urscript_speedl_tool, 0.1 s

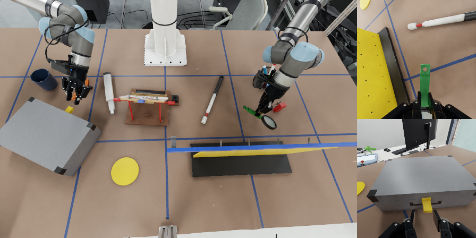R -462 693 399, -33 66 -68, -90 1 44, 45. L 416 696 357, -18 92 -34, 33 38 86, 20. Camera 804, 4 91 41, 100 -5 0

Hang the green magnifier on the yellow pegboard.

speedl(in_tool([0.000, -0.004, -0.002, 0.00, 0.00, 0.00]), a=5) # right
rq_move(125) # right
speedl(in_tool([0.025, -0.105, -0.012, 0.53, 0.19, -1.13]), a=5) # left
rq_move(255) # left
